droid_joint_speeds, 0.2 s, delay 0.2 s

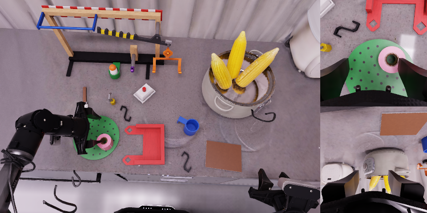R joints -27 33 -35 24 48 -27, 203 -329 168, 80 -10 -59, 13 99 1, 54. L joints -1 93 -72 -27 63 -88, 344 206 97, 21 -42 -88, -98 -14 -16, 76. Camera 139 0 772, 40 -1 -91, 3 -100 2

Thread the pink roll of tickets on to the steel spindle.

[0.00, 0.00, 0.00, 0.00, 0.00, 0.00, 0.37, -0.01, -0.02, 0.00, 0.02, -0.01, -0.01, 0.10]
